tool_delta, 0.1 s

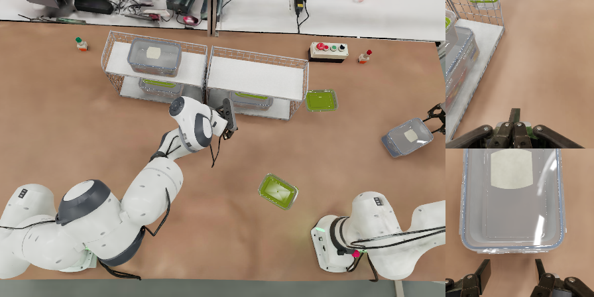R 1017 1123 469, -25 96 -10, -45 -3 89, 59. L 109 1078 421, 61 79 9, 14 0 -99, 0. Camera 1176, 5 95 29, 100 -5 0

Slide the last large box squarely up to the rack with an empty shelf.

R531495506499501506501 L500500500
